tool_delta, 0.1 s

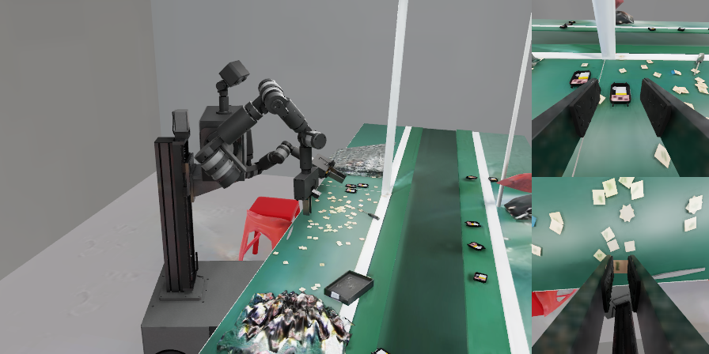R 163 762 1699, 6 100 -2, -42 1 -91, 14. L 353 761 2066, 85 42 -31, -33 -1 -94, 42. Base. Head -21 47. Camera 824, 0 34 94, 100 0 0

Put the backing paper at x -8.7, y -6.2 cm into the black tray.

R520502496502500502486 L500500500500500500498 B500500500 E500499
